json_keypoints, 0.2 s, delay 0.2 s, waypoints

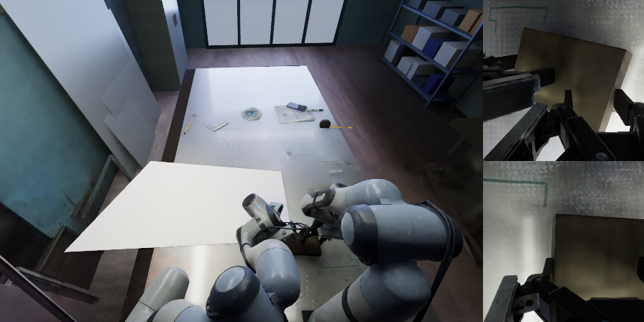R 325 -285 54, -28 23 -93, -3 97 25, 88. L 336 -181 69, -12 -57 -81, -25 81 -53, 49. Camera -128 31 1109, 68 1 -73, 1 -100 -1
{"right": {"points": [358.9, -312.2, 165.5, 327.0, -337.3, 40.3, 323.5, -232.7, 66.9]}, "left": {"points": [350.0, -112.9, 166.9, 327.4, -153.5, 51.0, 344.8, -209.5, 87.9]}}

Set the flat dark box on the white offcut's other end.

{"right": {"points": [410.3, -260.5, 175.2, 381.5, -286.1, 49.4, 368.0, -182.8, 77.8]}, "left": {"points": [367.1, -68.6, 174.3, 345.1, -114.8, 60.4, 366.2, -167.8, 98.5]}}
